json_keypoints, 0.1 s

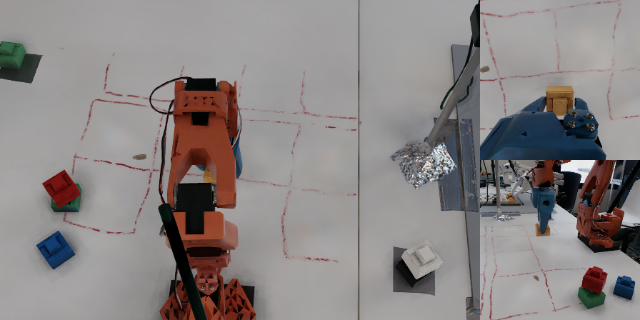R 152 2 61, -2 -4 -100, -13 -99 4, 30. Camera -212 -52 763, 47 4 -88, 8 -100 0
{"arm": {"points": [154.1, 6.8, 181.4, 154.9, 27.3, 60.5, 148.5, -22.6, 62.5]}}

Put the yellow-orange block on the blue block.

{"arm": {"points": [140.0, 70.2, 187.7, 135.4, 82.0, 67.2, 141.4, 48.6, 68.4]}}
